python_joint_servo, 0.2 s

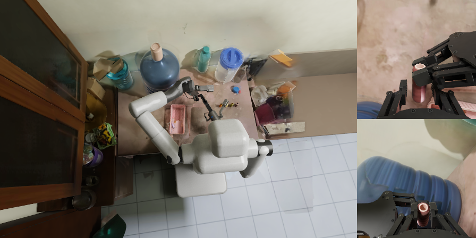R joints -22 3 -27 -117 60 2 -7, 423 6 201, 92 40 0, 15 -35 -93, 17. L joints -111 34 117 -102 -64 41 -33, 425 34 191, 15 -34 -93, -99 -1 -15, 36. Camera -104 215 1419, 29 -3 -96, -8 -100 0
right.servo_j([-0.376, 0.044, -0.465, -2.048, 1.053, 0.031, -0.121])
right.gripper.move(0.017)
left.servo_j([-1.944, 0.602, 2.037, -1.783, -1.112, 0.712, -0.582])
left.gripper.move(0.036)

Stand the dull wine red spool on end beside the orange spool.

right.servo_j([-0.376, 0.044, -0.465, -2.045, 1.052, 0.030, -0.121])
right.gripper.move(0.007)
left.servo_j([-1.989, 0.629, 2.031, -1.803, -1.111, 0.727, -0.626])
left.gripper.move(0.037)
